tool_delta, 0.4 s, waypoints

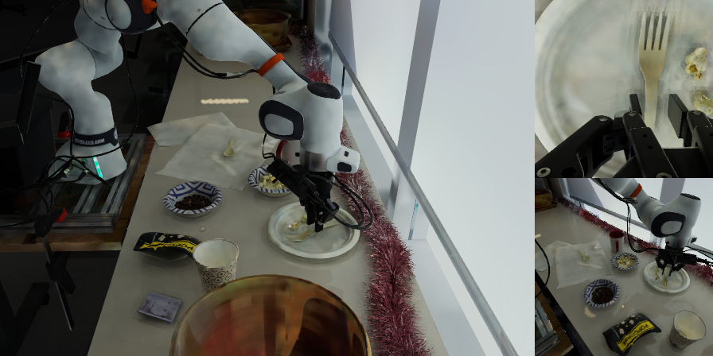R 113 710 929, -1 100 0, -53 0 85, 30. Camera 738, 0 53 85, 100 0 0

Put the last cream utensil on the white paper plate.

R500512467500500497501
